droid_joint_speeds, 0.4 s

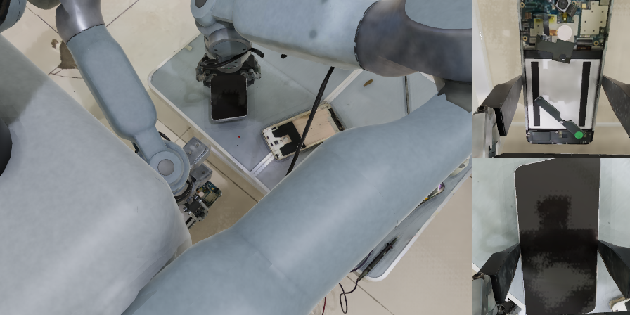R joints 38 84 -93 99 148 -29 43, 383 91 304, 12 12 -99, 69 -72 0, 73. L joints 11 -65 91 -106 -130 -17 -63, 181 36 82, 7 -1 -100, 2 -100 1, 72. Camera 33 -239 1126, 28 24 -93, 66 -75 0

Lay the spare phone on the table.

[-0.22, 0.15, 0.22, -0.23, 0.06, -0.06, 0.27, 0.42, 0.18, -0.05, -0.05, 0.27, 0.09, 0.09, 0.12, 0.43]
